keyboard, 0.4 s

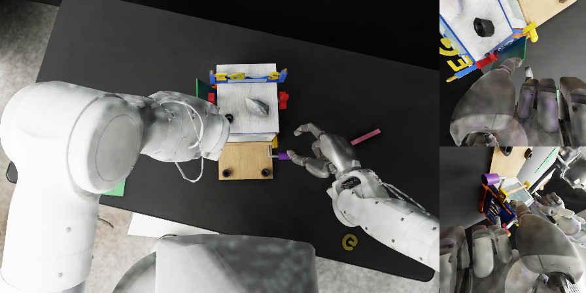R 192 904 143, -68 69 25, -37 -3 -93, 40, tips -49 -71 199, -47 -121 200, -24 -78 96, -5 -82 91, 16 -87 80. L -67 889 180, 37 93 6, -91 38 -18, 18, tips -43 81 195, -42 106 194, -25 77 99, -5 79 94, 14 83 85. Camera 1012, 0 99 15, 100 0 0

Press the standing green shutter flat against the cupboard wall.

R> z2 L> a33 r33 s11 z33 thumb -6 -13 4 index -6 17 5
